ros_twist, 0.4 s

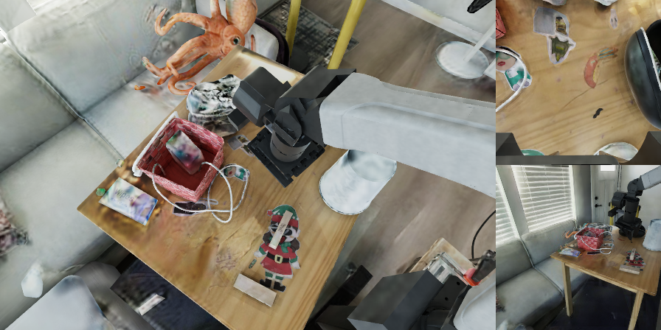R 363 4 61, 19 -22 -96, 0 -97 22, 46. Camera 255 230 545, 34 -30 -89, -65 -76 1

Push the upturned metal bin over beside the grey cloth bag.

twist: {linear: {x: -0.076, y: 0.036, z: 0.009}, angular: {x: -0.18, y: -0.41, z: -0.53}}
gripper: {position: 0.046}
